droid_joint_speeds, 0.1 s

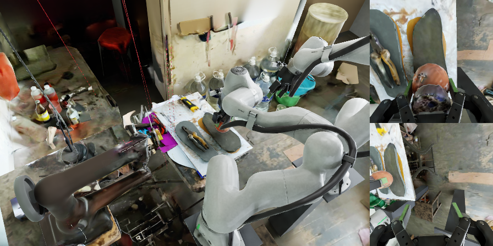R joints 27 -27 -36 -162 14 139 -14, 364 -270 180, 5 41 -91, 0 -91 -41, 90. L joints 58 -72 -91 -133 -73 105 8, 388 13 110, 3 7 -100, 3 -100 -7, 77. Camera -266 591 1173, 55 -30 -78, -47 -88 1

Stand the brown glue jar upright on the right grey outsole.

[0.00, 0.00, 0.00, 0.00, 0.00, 0.00, 0.00, 0.00, 0.01, -0.02, -0.08, 0.01, -0.03, 0.06, -0.03, 0.29]
